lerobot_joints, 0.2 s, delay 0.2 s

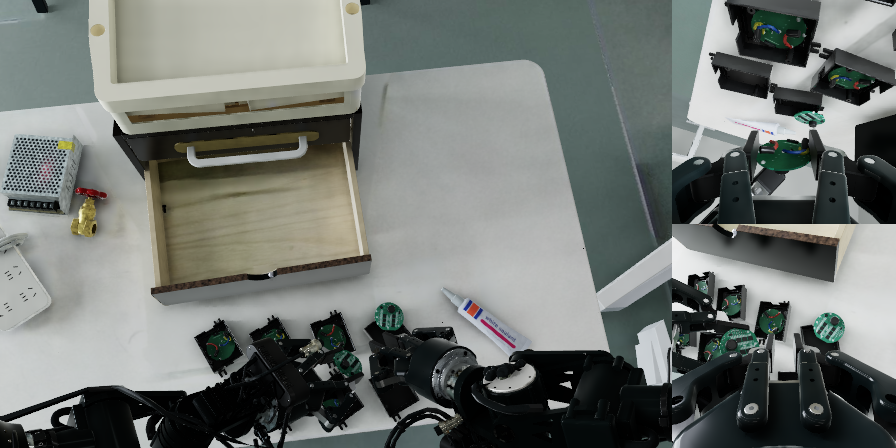R joints 69 -40 -18 111 113 0 29, 324 -108 113, 40 43 -81, 42 -87 -25, 21. L joints -57 14 11 -90 97 -3 14, 302 -52 94, 28 -69 -66, 84 52 -19, 44. Camera 193 -29 1048, 32 -3 -95, -10 -100 0
{"right_j1.pos": 68.9, "right_j2.pos": -39.6, "right_j3.pos": -17.7, "right_j4.pos": 111.4, "right_j5.pos": 113.2, "right_j6.pos": -0.5, "right_j7.pos": 28.7, "right_grip.pos": 24, "left_j1.pos": -57.0, "left_j2.pos": 14.0, "left_j3.pos": 10.6, "left_j4.pos": -89.8, "left_j5.pos": 97.2, "left_j6.pos": -3.3, "left_j7.pos": 13.6, "left_grip.pos": 50}

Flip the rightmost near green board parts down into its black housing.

{"right_j1.pos": 84.9, "right_j2.pos": -21.0, "right_j3.pos": -28.2, "right_j4.pos": 77.5, "right_j5.pos": 88.5, "right_j6.pos": -30.6, "right_j7.pos": -9.5, "right_grip.pos": 26, "left_j1.pos": -40.8, "left_j2.pos": 8.9, "left_j3.pos": -5.6, "left_j4.pos": -86.4, "left_j5.pos": 62.6, "left_j6.pos": -0.7, "left_j7.pos": 18.0, "left_grip.pos": 37}
